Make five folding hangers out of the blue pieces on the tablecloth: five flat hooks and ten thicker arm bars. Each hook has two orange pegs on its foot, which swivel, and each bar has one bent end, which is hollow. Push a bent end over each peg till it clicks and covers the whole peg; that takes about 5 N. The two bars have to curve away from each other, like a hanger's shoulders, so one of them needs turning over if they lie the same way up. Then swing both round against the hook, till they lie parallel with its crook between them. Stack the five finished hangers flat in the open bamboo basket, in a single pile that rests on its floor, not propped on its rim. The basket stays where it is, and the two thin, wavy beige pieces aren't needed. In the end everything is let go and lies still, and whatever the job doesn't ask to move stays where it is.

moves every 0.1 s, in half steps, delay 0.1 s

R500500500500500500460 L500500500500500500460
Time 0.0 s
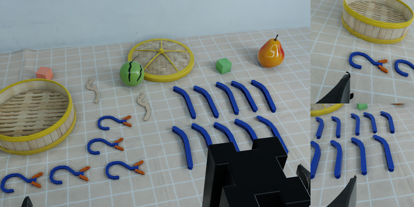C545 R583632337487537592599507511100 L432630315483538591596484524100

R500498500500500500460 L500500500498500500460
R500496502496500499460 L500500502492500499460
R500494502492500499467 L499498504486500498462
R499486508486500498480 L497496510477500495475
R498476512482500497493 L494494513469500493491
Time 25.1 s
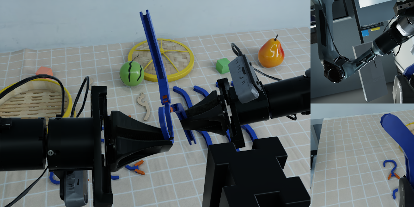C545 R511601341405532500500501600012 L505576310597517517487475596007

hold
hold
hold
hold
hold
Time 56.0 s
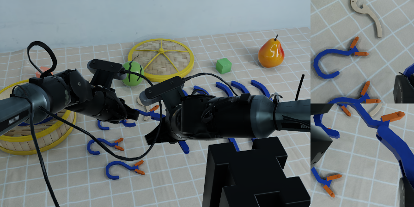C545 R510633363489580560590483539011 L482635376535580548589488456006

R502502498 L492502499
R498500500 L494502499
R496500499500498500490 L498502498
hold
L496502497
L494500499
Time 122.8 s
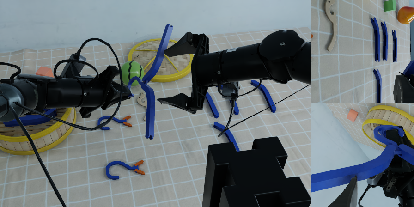C545 R502604371422551537489546412099 L484625385568550553554416510006

R454544536 L502508500
R450548539 L502506498
R446550539 L505504497
R446554539 L509500495
R451548533 L509498495
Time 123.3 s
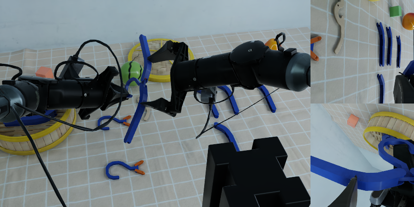C545 R493615379422550537488547412099 L483627385567551554554417512006

R458542528 L509498495
R471528518 L509498495
R482516512 L508498497
R491504505502500502467 L504500499
R494498501502500502467
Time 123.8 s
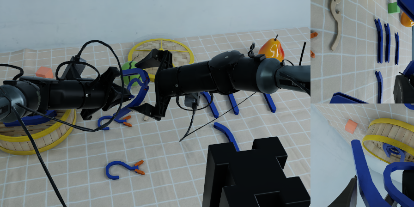C545 R487622383422551537488546412086 L485626384569550553553416511006

R496496501502500502479 L493502503
R496492499502498502494 L489502506
R498492500500498502494 L491502507
R498492500500500502494 L493502505
R498494502500500502504 L493502505
R500494500 L495502503
R500494500 L495502503
R500494500 L495502503
R500494500 L495502503
R498496500
R498496498
R498496498
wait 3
R500498498500500500525
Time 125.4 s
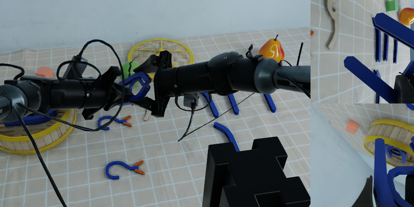C545 R487622384422550538488547413071 L486626384569550552553416510006

R498498498500500500525
R500500498500500500516
R502506500 L507494495
R502508500 L507494495
R502508500 L507494495
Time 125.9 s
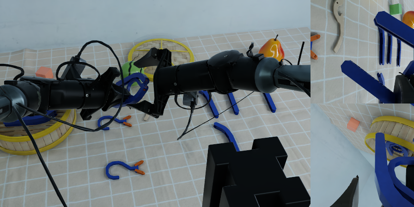C545 R487620384422549538487547413096 L484627385567551554554417512006

R502508498 L507494495
R522496491 L507494495
R539484481 L505496497
R556476476503498496460 L502496498
R568474477505496493460 L502496498
R565500495515490478460 L496496499
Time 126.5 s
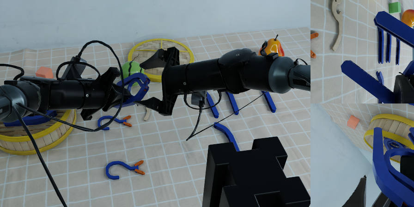C545 R493616380421549538489549414064 L485627385568551553553416511006

R557524514523484465471 L492496501498498502495
R562548535537472443484 L461494503495496509495
R572560551546464430495 L432492506490494515495
R584570565554454417500 L385490514484488530495
R591578570558450409500 L354492517478484541495
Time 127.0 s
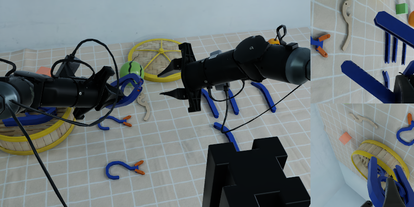C545 R506623386435566537527566430035 L476627385563558551559421517006

R595578572558444405500 L332502518470474554495
R596576576558440403500 L322512517465466562495
R596574576554438403500 L316530516462456567495
R596574576552436402500 L314546516461450571495
R588566573547438410500 L328560516466448570495
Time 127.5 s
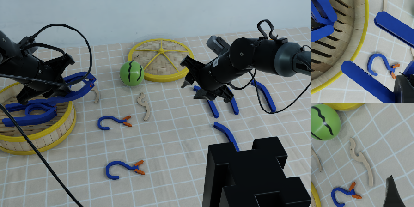C545 R526640399468583545587545480035 L441629388521588542579459545006

R581558572544440417500 L340560515472448567495
R562542561536452434500 L381552513483460550495
R547532549528462447500 L419542513491472537495
R530522533517476468500 L458524512497486522495
R518516519511484481500 L482510512503494510495
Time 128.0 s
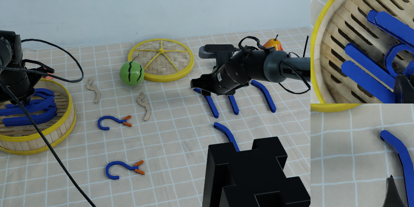C545 R539648410489582556599502517035 L417639388481594528572494569006

R508510511505492493500 L492502511503498505495
R505508507503496496500 L498500512
R503508505 L498500512
R501508504 L498500512
R501508504 L499500510
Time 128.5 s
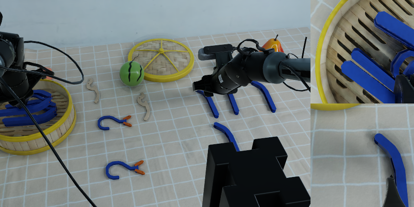C545 R540649411490582557598499519035 L416640388479594528572495570006

R501506504 L501500508
R502504502 L501500506
L501498504
L500500502
hold
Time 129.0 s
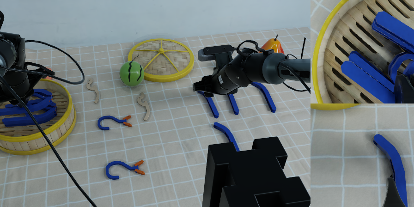C545 R540649411490581558598498520035 L417640389479593529572495570005

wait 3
L500508500
L500518500
L500534500
L498550498
L499546494
L499534494
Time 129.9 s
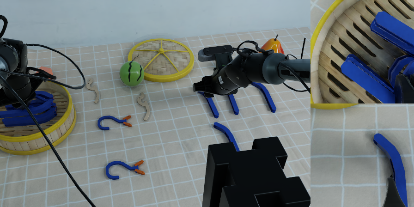C545 R540649411490581557598498520035 L416645390479593530572494569005

L499518494
L499510494
L499508494498498500514
L499508492498498500508
L499510492
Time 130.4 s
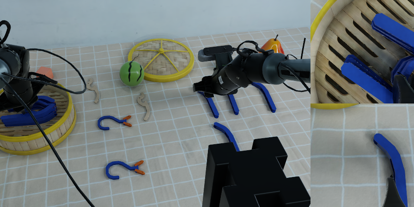C545 R540649411490581557598498520035 L416646391479593530572494570015

L501510492
L501506494
L501504496
L501502496
L501502496
hold
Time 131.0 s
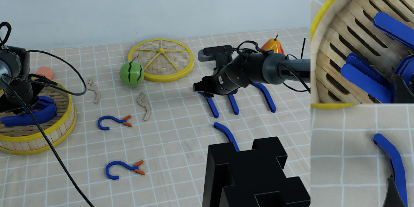C545 R540649411490581557598498520035 L416647390479593530571494570013

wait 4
L500478500
L500458498
L509438493500508500515
L519422493502516500515
L554440475502540498508
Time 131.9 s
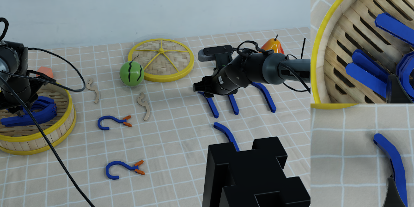C545 R540649411490581557598498520035 L416643388478594528572496569024

L585464458503560496500
L618490436505582497500
L640504427507596497500
L649514422512600498500
L651522423518598501500
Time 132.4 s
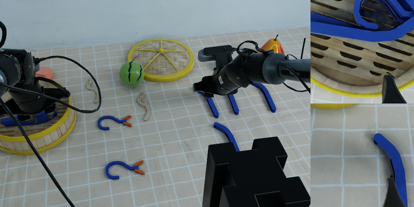C545 R540649411490581557598498520035 L440640374499594534598494521028

L646532426522590503500
L641540429523584505500
L617538444521568505500
L595532455521554505500
L562516477518532505500
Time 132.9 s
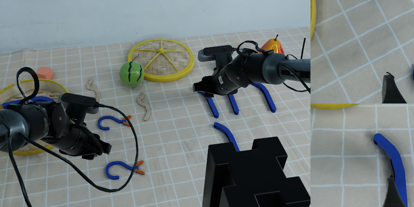C545 R540649411490581557598498520035 L467650357518590539593497464028

L538504491514518502500
L518494503508506499500
L507492505506502499500
L503492507
L503492507
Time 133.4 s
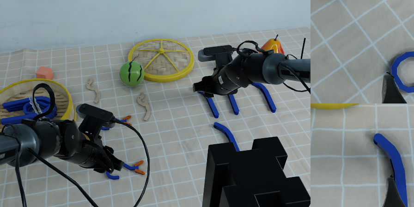C545 R540649411490581557598498520035 L471651355520589541590500457028

L501492506
L501492506
L501492504
L502496502
hold
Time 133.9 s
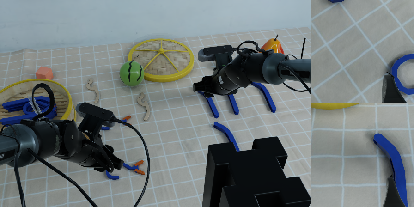C545 R540649411490581557598498520035 L472650356520588542590500457028

hold
hold
hold
R499512506 L503512505
R499526510 L505526507
R498544516 L506548511500502500500
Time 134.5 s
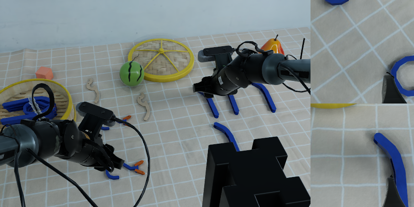C545 R540651411490581557598498520035 L472650357520588543590500457028

R497556518 L506568511
R498546516 L503562507
R498532512 L501548504
R499512508 L500528502
R499502504 L500518500
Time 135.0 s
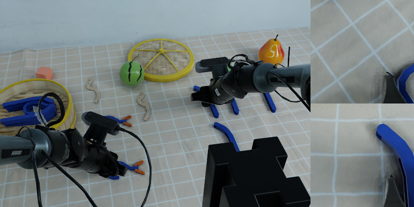C545 R540661414490582557598498520035 L473659358521587544590500456028

L498512498
L499512496
L499512496
L499512496
L498508498
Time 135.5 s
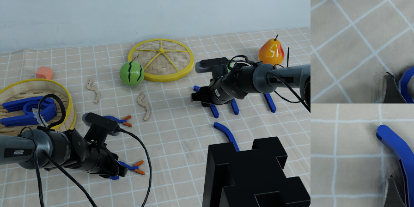C545 R540661414490581557598498520035 L473660358521588544590500456028

L498506498
hold
hold
hold
hold
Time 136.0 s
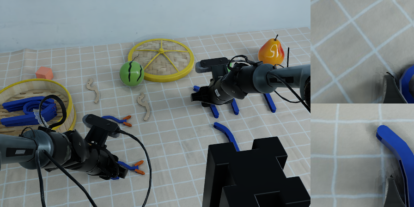C545 R540661414490581557598498520035 L473661358521588543590500456028

R500500500500500500464 L500500500500500500472
R500500500500500500464 L500500500500500500472
R500500500500500500479 L500500500500500500487
R500500500500500500489 L500500500498500500493
R500500500500500500489 L500500500498500500493
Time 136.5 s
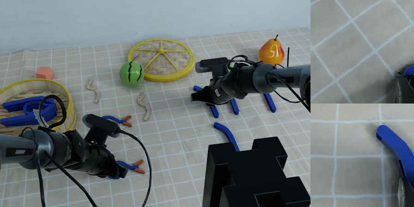C545 R540661414490581557598498520011 L473661358521588543590500456007

R500500500500500500489 L500500500500500500493
R500482500 L502482500
R500464500 L502464500
R495438489500498498490 L501430533501494494493
R489418480500498498490 L502398567506488489493
R467424447499490494490 L502394611513480480493
R449438416497484492490 L498406637516476476493
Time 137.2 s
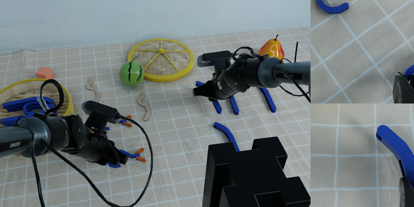C545 R540651411491582557598497521011 L474650366523587545592496460007

R432452381496478487490 L498436613513480480493
R429460362496474483490 L499460577507486483494
R429460359501472482490 L501480536501494490494
R431456359505470482490 L501488518501498494494
R441460374506472485490 L511490506501498496494
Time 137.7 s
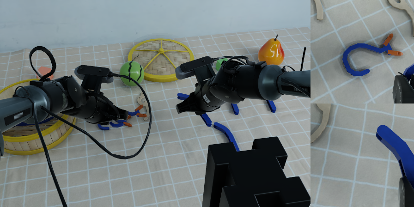C545 R524642384488583554591487540011 L474643382526582551594489469007

R449464390508474487490 L520490501501498494494
R468474425507482491490 L524488499499498494494
R484482453505490493490 L526488500499498494494
R497490479 L520488501501498494494
R503494490 L512490504
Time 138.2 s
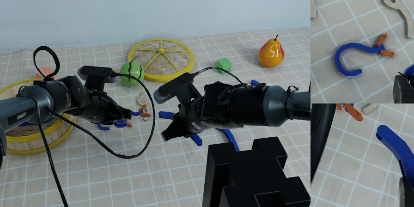C545 R517637370485581556584481551011 L477643381528582550594486470007

R505496497 L505490505
R503496496 L505490505
R503496496 L505490505
R503496496 L505490505
R503496496 L503490505
